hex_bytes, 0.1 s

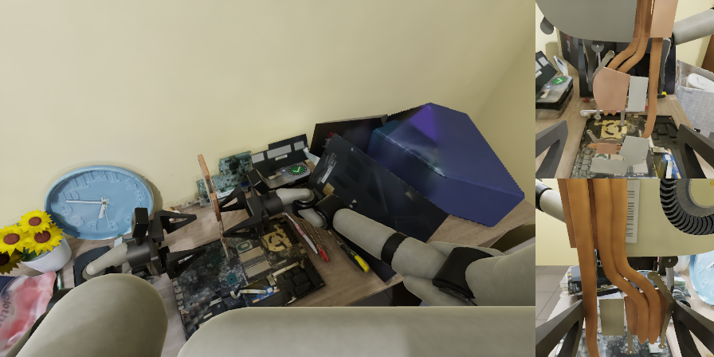R -98 486 343, -92 3 -39, -39 1 92, 68. L -158 502 319, 92 3 39, 39 -2 -92, 89. Base. Camera 703, 0 72 70, 100 0 0

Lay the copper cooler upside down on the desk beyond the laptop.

7FC7F8804802809804AFE8008008007FC8067FD01C800800800
